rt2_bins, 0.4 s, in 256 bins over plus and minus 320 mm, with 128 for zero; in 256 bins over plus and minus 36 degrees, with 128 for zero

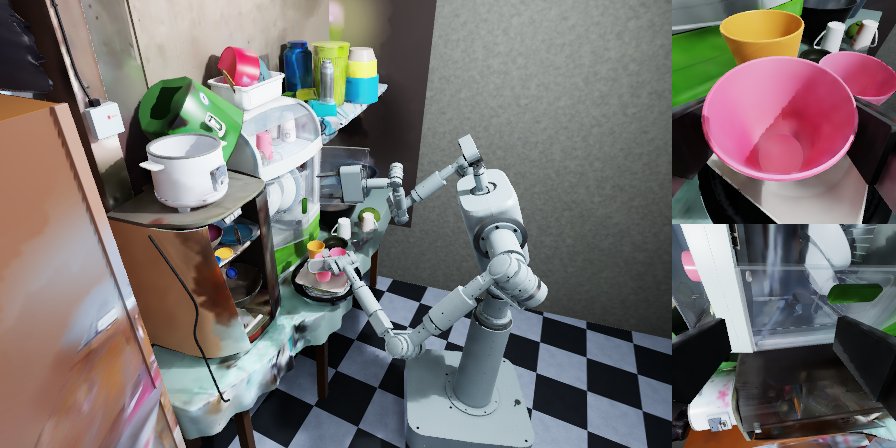R 716 -169 494, 99 -9 -15, -14 2 -99, 86. L 692 -39 203, 26 -81 -53, -95 -31 0, 74. Base. Camera 461 1326 1238, 11 -85 -52, -99 -13 0

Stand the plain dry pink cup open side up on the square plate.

0 128 128 128 128 128 128 6 127 128 126 127 128 128 53 128 128 128
